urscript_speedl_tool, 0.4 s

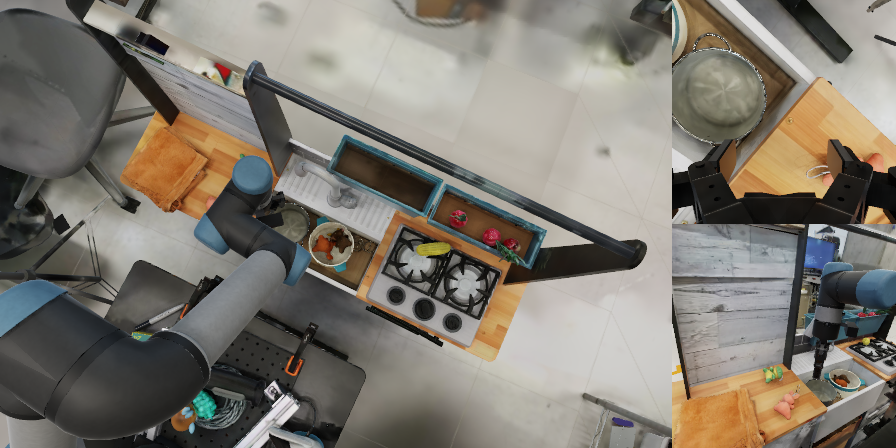R -199 1116 190, -14 99 -9, -95 -16 -26, 68. Camera 1312, 0 99 14, 100 0 0

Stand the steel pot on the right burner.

speedl(in_tool([0.068, -0.057, 0.007, -0.08, 0.00, -0.47]), a=5)
rq_move(52)
